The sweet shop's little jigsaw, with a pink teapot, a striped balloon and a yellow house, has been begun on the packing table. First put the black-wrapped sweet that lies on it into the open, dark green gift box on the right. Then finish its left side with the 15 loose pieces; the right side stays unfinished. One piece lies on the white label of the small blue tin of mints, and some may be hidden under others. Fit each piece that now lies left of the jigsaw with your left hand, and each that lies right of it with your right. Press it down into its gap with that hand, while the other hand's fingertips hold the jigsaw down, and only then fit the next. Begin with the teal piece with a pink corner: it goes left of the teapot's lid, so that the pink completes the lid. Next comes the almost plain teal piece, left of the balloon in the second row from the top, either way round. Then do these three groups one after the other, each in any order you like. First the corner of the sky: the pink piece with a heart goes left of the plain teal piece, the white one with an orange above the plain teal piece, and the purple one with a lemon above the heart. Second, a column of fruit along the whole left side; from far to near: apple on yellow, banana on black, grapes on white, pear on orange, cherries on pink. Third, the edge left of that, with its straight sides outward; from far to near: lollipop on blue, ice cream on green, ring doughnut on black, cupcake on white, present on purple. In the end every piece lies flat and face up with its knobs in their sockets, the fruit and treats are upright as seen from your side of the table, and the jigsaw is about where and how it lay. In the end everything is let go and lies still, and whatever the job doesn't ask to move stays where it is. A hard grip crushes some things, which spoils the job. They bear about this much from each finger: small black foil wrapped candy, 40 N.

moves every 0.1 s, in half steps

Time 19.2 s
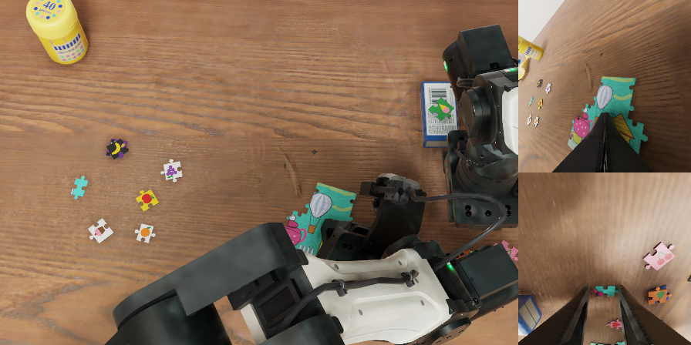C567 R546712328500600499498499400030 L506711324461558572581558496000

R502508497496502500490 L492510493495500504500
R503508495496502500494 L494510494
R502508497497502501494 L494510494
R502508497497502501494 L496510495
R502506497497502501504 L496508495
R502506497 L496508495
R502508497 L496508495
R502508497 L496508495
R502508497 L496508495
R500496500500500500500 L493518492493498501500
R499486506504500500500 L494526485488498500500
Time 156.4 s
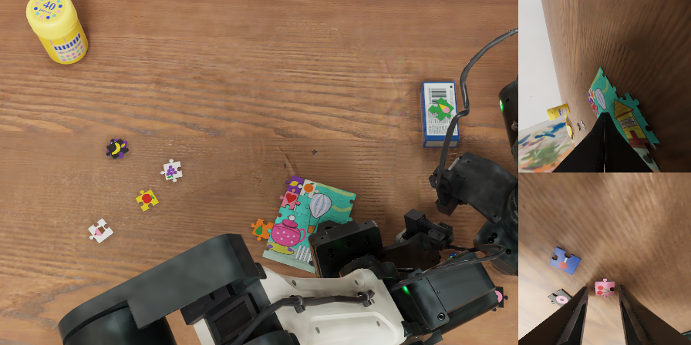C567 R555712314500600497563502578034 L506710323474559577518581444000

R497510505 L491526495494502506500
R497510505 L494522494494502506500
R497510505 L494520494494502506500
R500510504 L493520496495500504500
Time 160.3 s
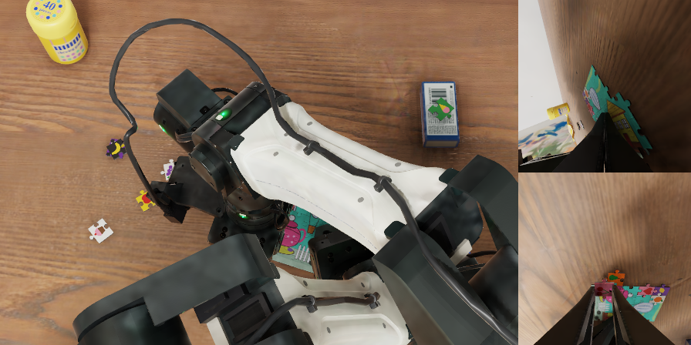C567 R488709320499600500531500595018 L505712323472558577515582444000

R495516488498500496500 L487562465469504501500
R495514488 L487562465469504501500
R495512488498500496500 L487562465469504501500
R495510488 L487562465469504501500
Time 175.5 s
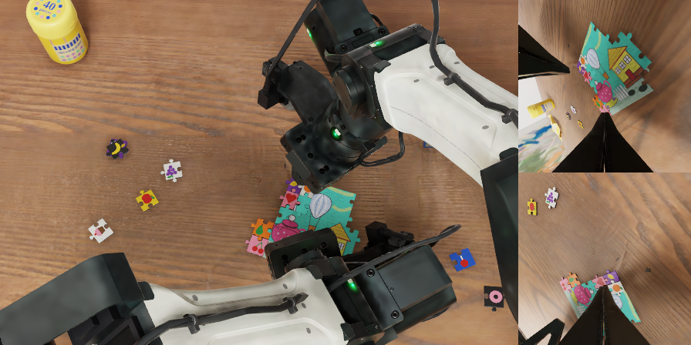C567 R500706337455589497571538559000 L495705313480577560522564426008

R529474477446556571500 L384482482440512480540
R531480458439554571500 L384482538437516481527
R519470458442548570500 L410488578440522480505
R499468474461532556500 L435492608447530479500
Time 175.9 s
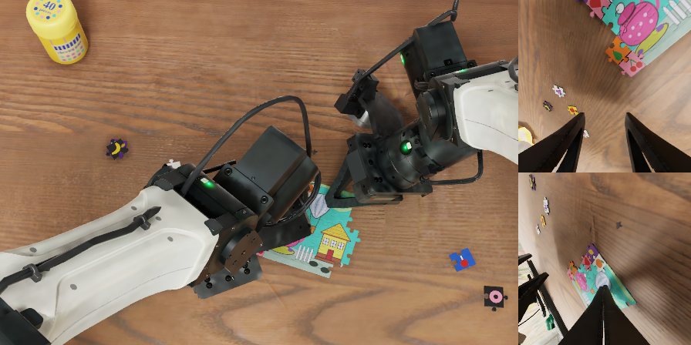C567 R508710330430571490568570521000 L473704321484594529532533411043

R489476487476520542500 L456486631456534475500
R485476498489508528500 L466490621465534476500
R488480500492504518500 L468492610472532477500
R492484502495502513500 L480502572482528483500
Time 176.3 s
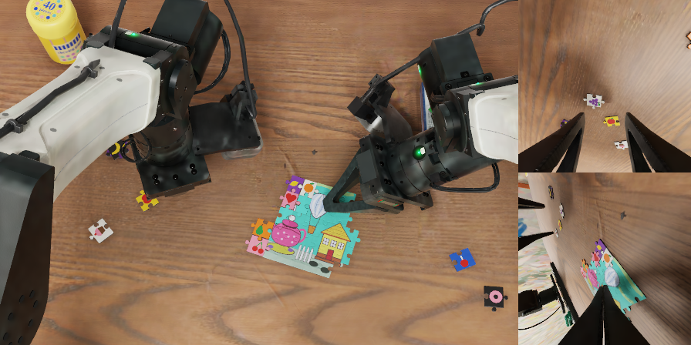C567 R507708329422562490561578512000 L464706339495600506528507404044

R494488503497502510500 L488512546493522487500
R495490504498502508500 L498502520500518491500
R498490503498502508500 L501490514504512493500
R498492503499502506500 L498482515507508495500
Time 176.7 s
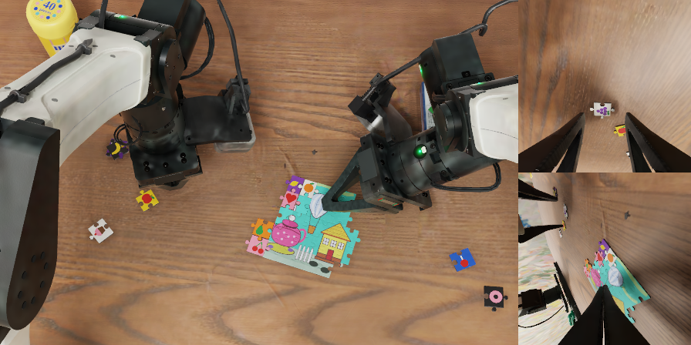C567 R507707329421560490559580511000 L464710341500600501522501402044

R498494503 L497480517506506497500
R498498503 L496480516508504498500
R499498502 L495480518508504498500
L495482513507504499500
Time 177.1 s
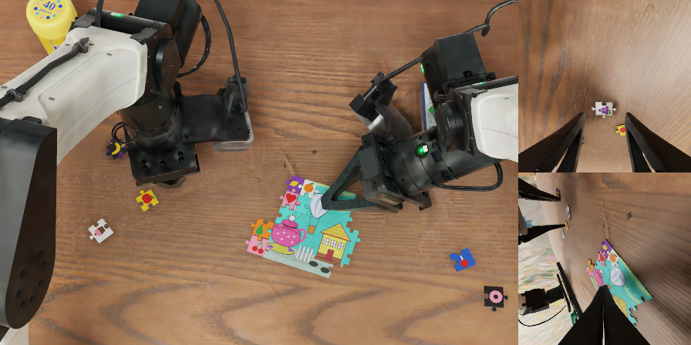C567 R507707329420559490558581510000 L463710341500600501520501402044

L500484512507502499500
L501484510
L502486508
L502486508
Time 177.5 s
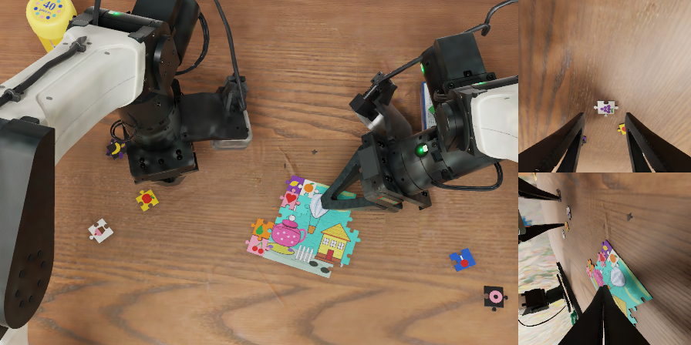C567 R507707329420559490558581510000 L463709342500600502520501402044

L501488507
L502490505
L501496503
hold
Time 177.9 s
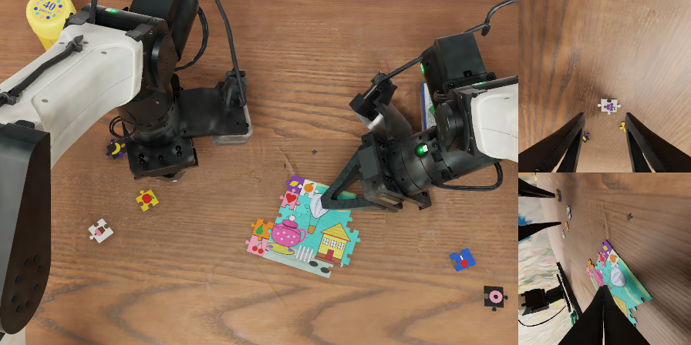C567 R507707329420558490558581510000 L463707343501600504520503402044

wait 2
R503510502498500499500 L498516499495500502500
R510518503494500499500 L500532500491498504500
R508524502494500499500 L498540496488498505500
R505522503497498498500 L494552485484500505500
R500512504500496500500 L494554478483500506500
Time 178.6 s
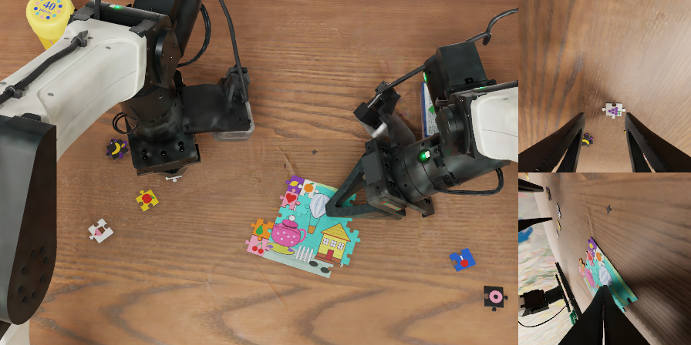C567 R508711328420559488559581506000 L464709344501600503520503402044

R499510506500496500500 L494548478484500505500
R499508506 L495542481486498504500
R499510506 L495538481488500505500
R502510505 L494534483488500505500
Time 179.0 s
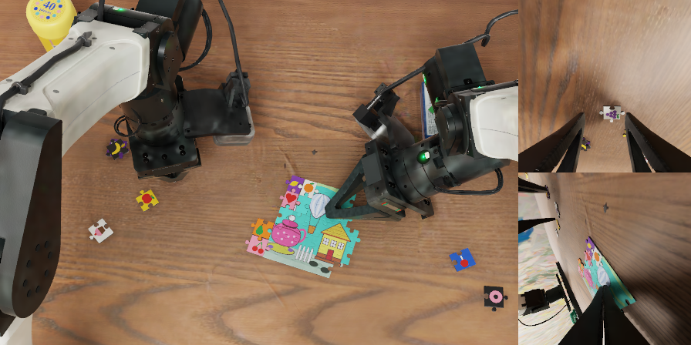C567 R508711328420558487558581505000 L464711344500600501520501402044

R500510504 L494534483488500505500
R500510504 L494534483488498505500
R501508503 L494534483488498505500
R501508503 L496524486491500504478
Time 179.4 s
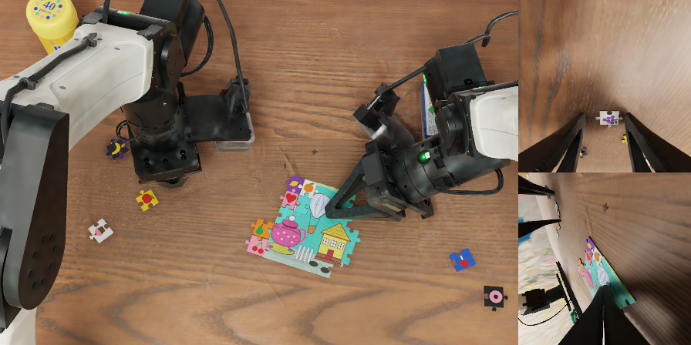C567 R508711328419558487557582505000 L463713343499600499520499402038

R500508504 L498510492495500502478
R500508504 L498510492496500500489
R502508504 L499510493497500501495
R503508502 L499510493496500500495
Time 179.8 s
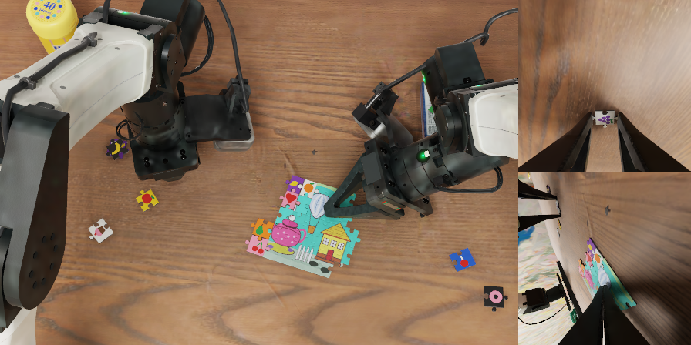C567 R508711329419557486557582506000 L463713343499600499520499402027

R503508502 L499510490495500502495
R502508501 L499510490496500500505
R502506501 L499510493
R503506499 L499510493
R503506499 L499510490
R508518498498502492500 L501498498500500500500
R513528493496500486500 L502486504504500498500
R518538489495500484500 L502478508506500497500
R521548487494500478500 L503468511509500496500
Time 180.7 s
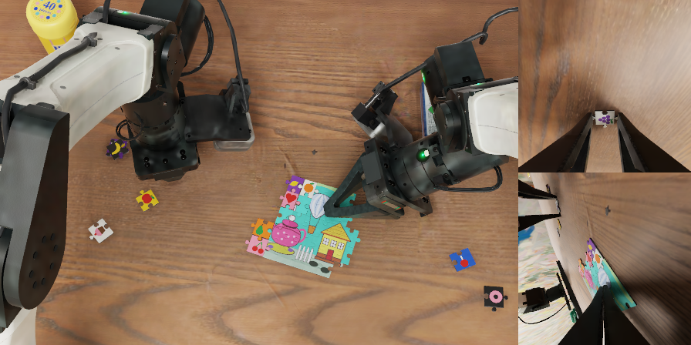C567 R508711329419557486557582506000 L463713343499600499520499402027

R526556483493500475500 L509456508509488496500
R530564480493500471500 L517444507509476496500
R530564480493500471500 L529440502509440496500
R530564480492500473500 L543438506513410493500
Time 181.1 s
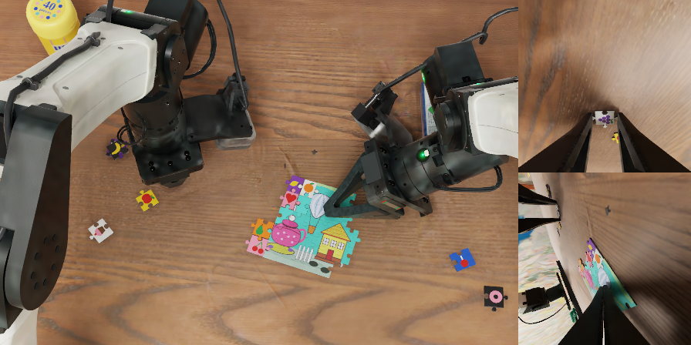C567 R508711329419557486557582506000 L464712340498600495534496406027

R531564481492500473500 L550442505516388493500
R530564480492500473500 L550444501515376494500
R530564480493500471500 L548448497513370493500
R530564480493502471500 L549452495511366493500
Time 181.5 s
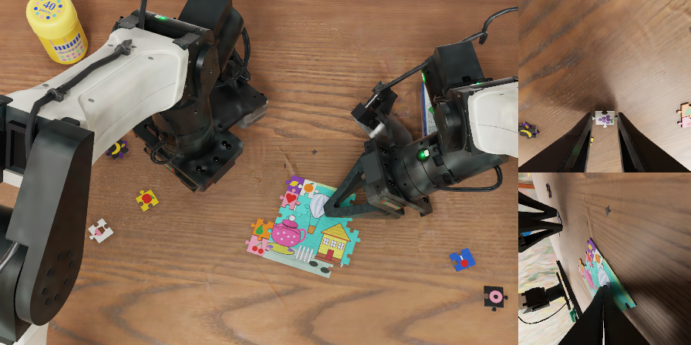C567 R508711329419557486557582507000 L472711338498600496579499439027

R530564480492502473500 L547454494511366493500
R530564480492502473500 L547454490511364493500
R530564480492502473500 L548456488510364494500
R530564480492502473500 L547456485508364493500
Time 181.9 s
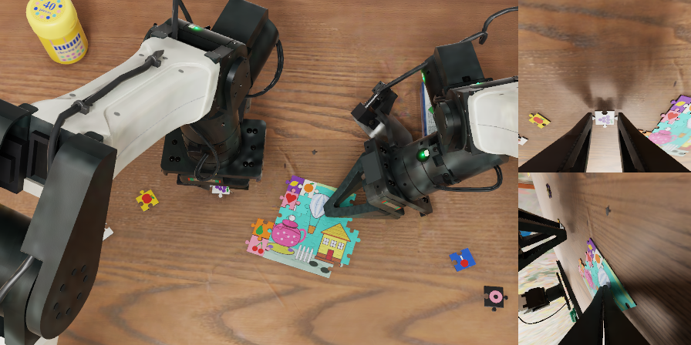C567 R508711329419557486557582507000 L479710335498600497600502498027

R530564480492502473500 L547458485508364493500
R530564480492502473500 L546458487508364493500
R530564480492502473500 L547460485508364493500
R530564480492502473500 L549460486508364493500
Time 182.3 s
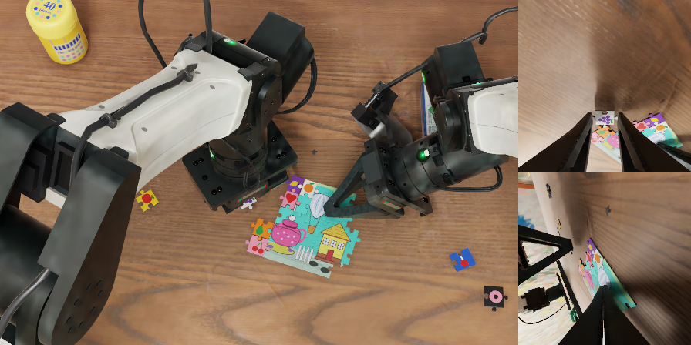C567 R508711329419557486557582507000 L485710331498600496582504558027

R530564480492502473500 L544464491509374492500
R530564480492502473500 L539468492509384492500
R530564480492502473500 L530480496508414493500
R530564480492502473500 L523490497508442493500
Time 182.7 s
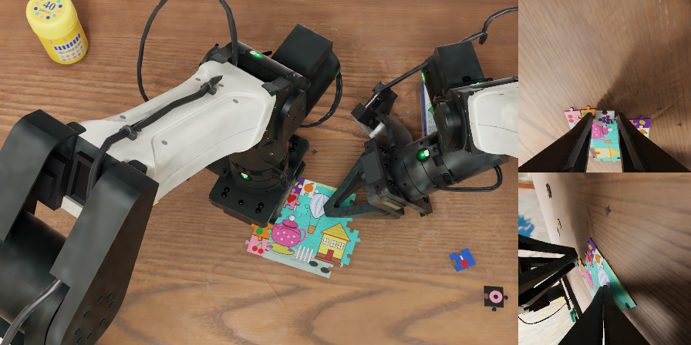C567 R508711329419557486557582507000 L490710328499600497543503590027

R530564480492502473500 L514494499507466495500
R530564480493502471500 L506496494504480498500
R530564480492502473500 L502498492501490498500
R530564480492502473500 L499500493
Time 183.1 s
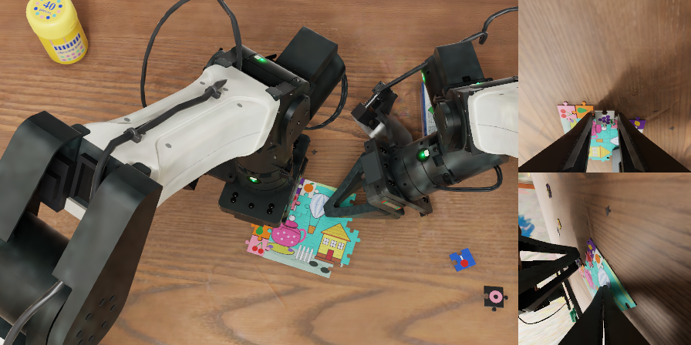C567 R508711329419557486557582507000 L491711329499600498534502594027

R530564480493502471500 L500502491500496500500
R530564480492502473500 L500502491
R530564480492502473500 L501500494
R530564480491502472500 L501498494
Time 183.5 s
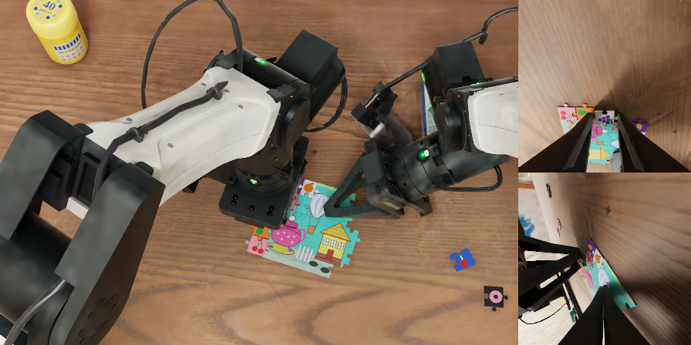C567 R508711329419557486557582507000 L491712328499600498533502594027

R530564480492502473500 L501496494
R530564480493502471500 L501496494
R530564480492502473500 L501496494
R530564480491502472500 L502496497
R530564480492502473500 L503492499
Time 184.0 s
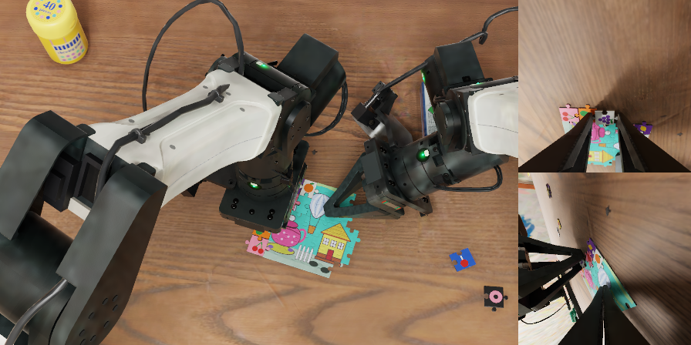C567 R508711329419557486557582507000 L491712327499600497533503595027

R530564480493502471500 L502492501
R530564480492502473500 L502492501
R530564480492502473500 L502492501
R530564480492502473500 L502492501
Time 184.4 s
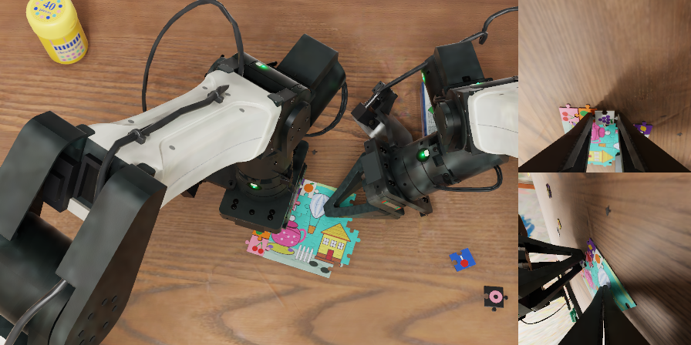C567 R508711329419557486557582507000 L491712327499600497532503595027

R530564480492502473500 L502492501
R530564480492502473500 L502492501
R530564480493502471500 L501494503
R530564480492502473500 L501494503
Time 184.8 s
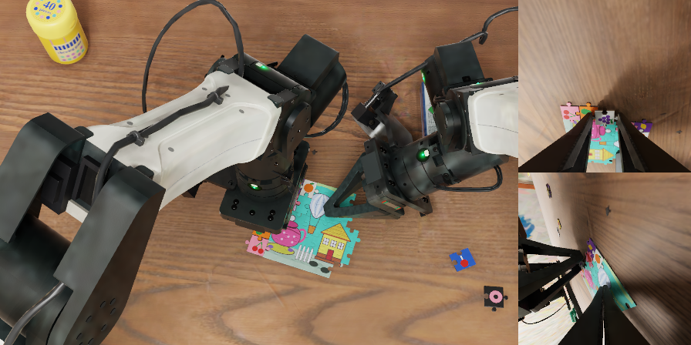C567 R508711329419557486557582507000 L491712327499600498533502595027

R530564480492502473500 L501496503
R530564480493502471500
R530564480491502472500
R530564480491502472500
R530564480493502471500 L497500505502506501500
R530564480493502471500 L496502507503510502500
R530564480492502473500 L496502507503510502500
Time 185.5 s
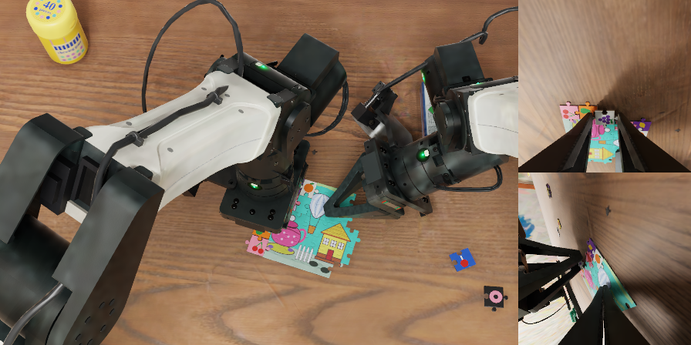C567 R508711329419557486557582507000 L491712327499600498533502594027

R530564480491502472500 L496502507502508504500
R530564480493502471500 L495502504502506504500
R530564480493502471500 L494502506502506504500
R530564480492502473500 L494502506502506504500
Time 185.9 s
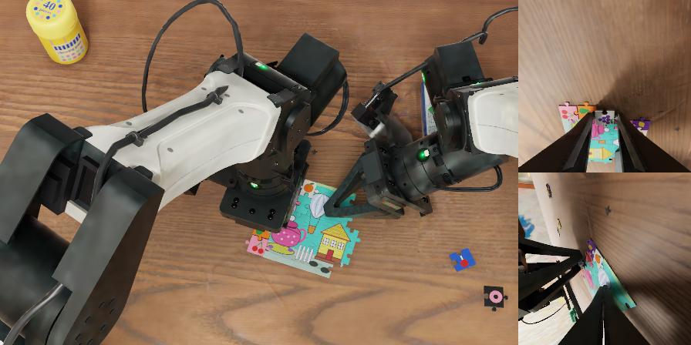C567 R508711329419557486557582507000 L491712328499600499535501594027

R531564481492502473500 L494502506502506504500
R530564480493502471500 L495502504
R530564480493502471500 L496502502
R530564480492502473500
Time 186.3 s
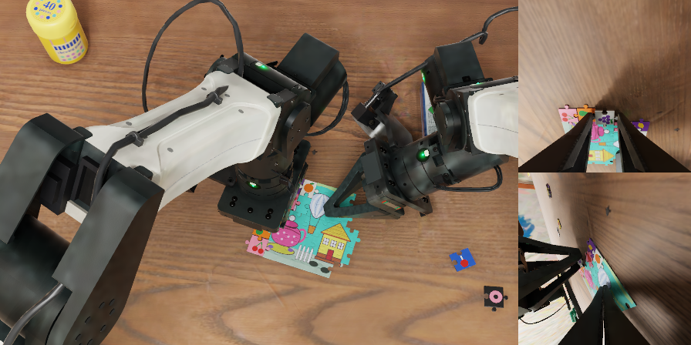C567 R508711329419557486557582507000 L491712328498600500537501593027

R531564481491502472500
R530564480492502473500
R530564480493502471500
R530564480493502471500 L500502500500498500514
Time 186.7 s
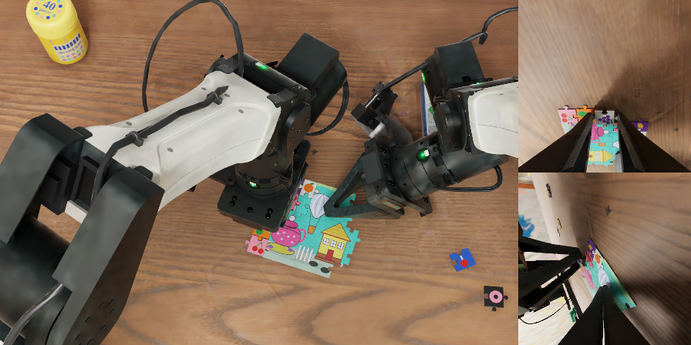C567 R508711329419557486557582507000 L491712328498600500537501593030

R530564480491502472500 L500502500500498500512
R530564480491502472500 L498502499500498500507
R530564480493502471500
R530564480493502471500
R530564480491502472500
R531564481492502473500 L502494501
R531564481493502471500 L502484504504500498500
R530564480492502473500 L506480506505500496500
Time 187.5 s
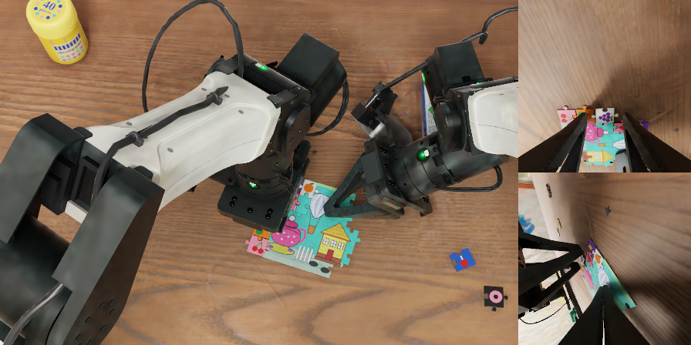C567 R508711329419557486557582507000 L491712328498600500537500593039

R530564480492502473500 L505476507505500496500
R530564480493502471500 L501478514511500497500
R530564480493502471500 L497482521517500498500
R530564480491502472500 L496486519513500501500
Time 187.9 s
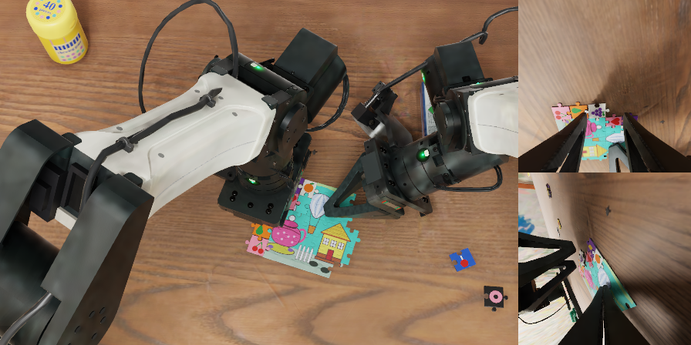C567 R508711329419557486557582507000 L491710331500600506537494593039

R530564480491502472500 L493490508508500502500
R530564480493502471500 L497492505
R530564480493502471500 L499494502
R530564480491502472500 L501492503
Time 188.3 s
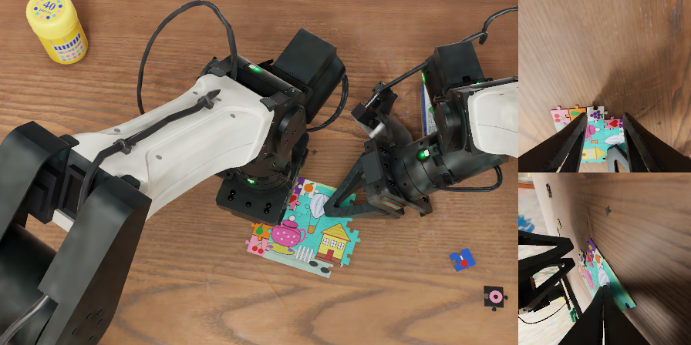C567 R508711329419557486557582507000 L491710331499600508537493593039

R531564481491502472500 L499492502
R531564481493502471500 L501492503
R530564480493502471500 L500496500
R530564480492502473500
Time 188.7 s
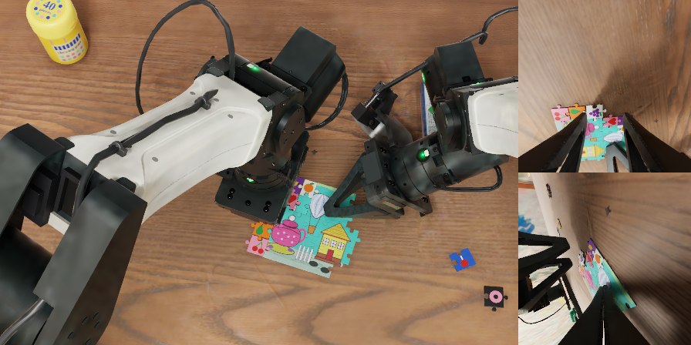C567 R508711329419557486557582507000 L491709331499600509537492593039

R530564480491502472500
R530564480491502472500
R530564480493502471500
R530564480493502471500 L500502500500500500461
R530564480491502472500 L500504500499500502461
R530564480492502473500 L498508499497500501486
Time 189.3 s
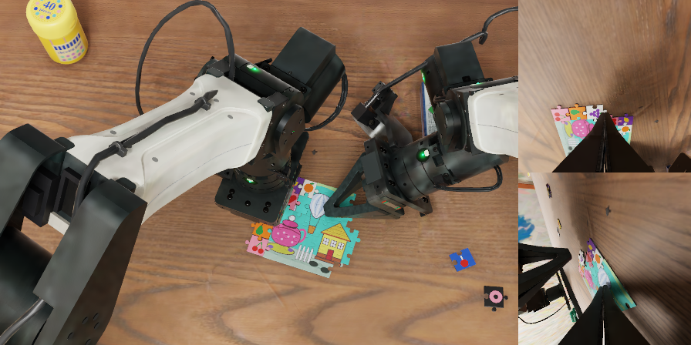C567 R508711329419557486557582507000 L491709331499600509537492593000

R530564480493502471500 L499510497
R530564480493502471500 L498516496496500502500
R530564480491502472500 L497520494494500503500
R531564481491502472500 L495524493493500505500
R530564480493502471500 L495530493492500507500
R530564480493502471500 L494532490490500506500
R530564480492502473500 L494536490490500506500
R531564481492502473500 L494534490490500506500
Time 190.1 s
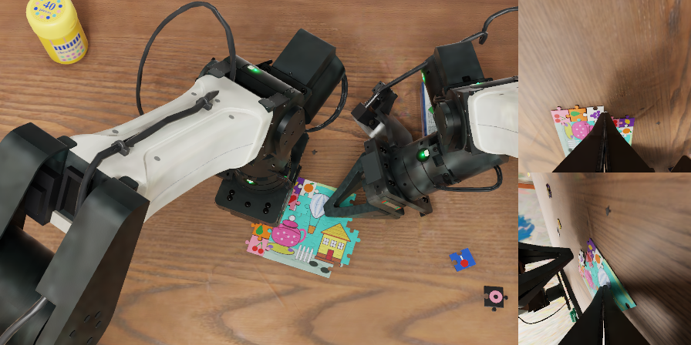C567 R508711329419557486557582507000 L490709331499600508537493593000

R530564480492502473500 L494532490492500507500
R530564480493502471500 L496530491493500505500
R530564480491502472500 L495528493493500505500
R530564480491502472500 L495528493493500505500
R530564480493502471500 L495528493493500505500
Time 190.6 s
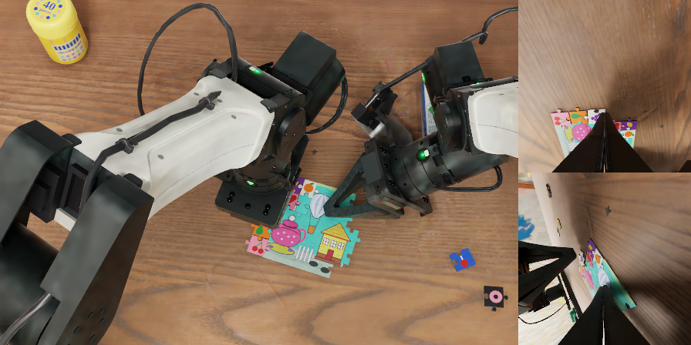C567 R508711329419557486557582507000 L490711331498600507537494593000

R530564480493502471500 L497522494493500505500
R530564480492502473500 L498512496
R530564480491502472500 L501506498
R530564480491502472500 L500506500
R530564480493502471500 L504504493495500497500
R530564480493502471500 L508500486492500493500
R530564480491502472500 L512496484492500491500
R531564481491502472500 L515492481490500490500
R530564480493502471500 L514490483493500489500
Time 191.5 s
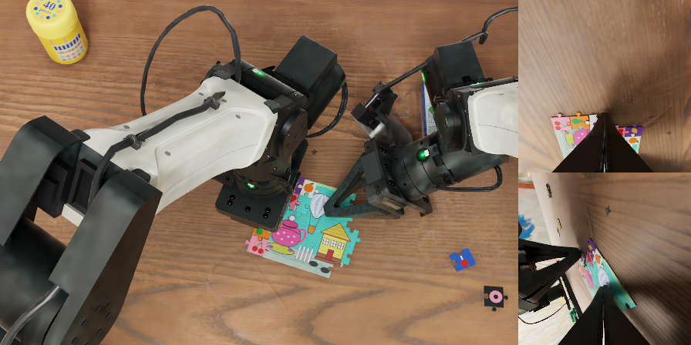C567 R508711329419557486557582507000 L490712330497600505537496593000

R530564480493502471500 L516488484493500489500
R530564480492502473500 L514484487494500490500
R531564481491502472500 L510482490496500491500
R530564480492502470500 L510480494499500493500
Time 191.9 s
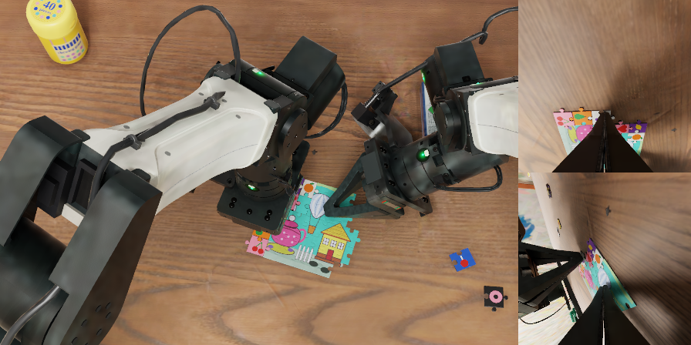C567 R508711329419557486557582507000 L491712329499600503537498593000

R530564480493502471500 L509478496500500491500
R530564480492502473500 L510474499502500492500
R531564481491502472500 L510472499502500492500
R530564480493502471500 L510468499503500490500
R530564480493502471500 L512464500504500489500
R530564480491502472500 L510464499504500493500
R530564480491502472500 L506466497504500498500
R530564480493502471500 L506466497
R530564480493502471500 L510466503506500494500
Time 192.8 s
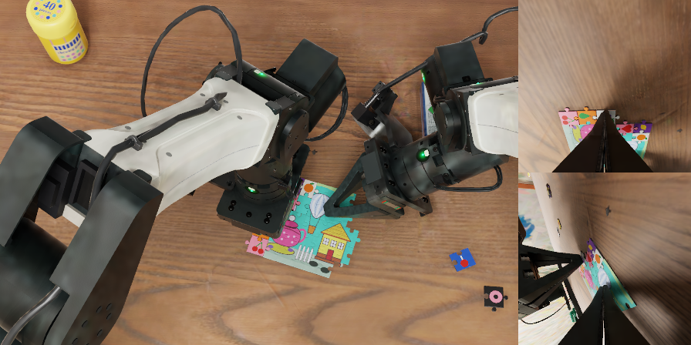C567 R508711329419557486557582507000 L491712328498600501537500593000

R531564481491502472500 L510466506507500492500
R531564481491502472500 L510466506507500492500
R530564480493502471500 L510466506507500492500
R530564480493502471500 L510466506507500492500
R530564480491502472500 L509470505506500494500
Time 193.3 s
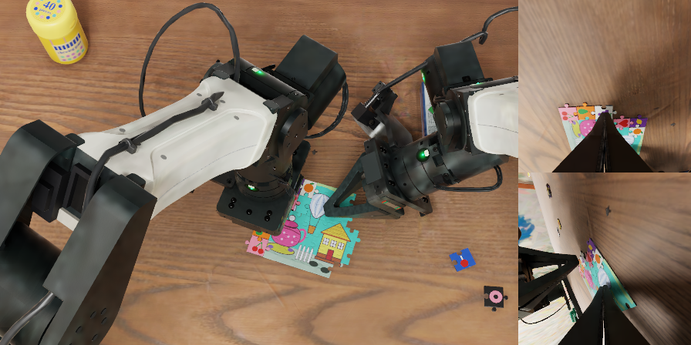C567 R508711329419557486557582507000 L491710328500600503537497593000

R530564480492502473500 L508480502
R530564480493502471500 L504490500
R530564480492502470500 L504496500
R530564480491502472500 L503496502
R531564481493502471500 L503496502
R531564481493502471500 L503496502
R530564480493502471500 L503496502
R530564480491502472500 L502496504
